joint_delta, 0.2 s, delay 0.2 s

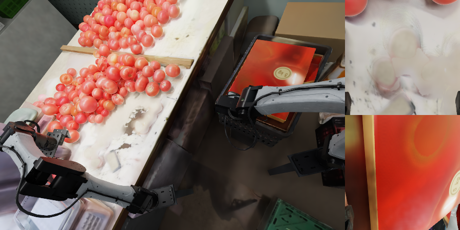R joints 51 98 62 -56 40 3, 261 -195 84, 48 -43 -77, 57 -51 64, 97. L joints 45 117 118 -75 -7 -24, 301 681 185, 10 28 -96, 94 -34 0, 98. Camera -7 7 728, 45 19 -87, -20 -93 -31

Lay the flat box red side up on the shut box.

R565483693263477609501 L500500500500500500501
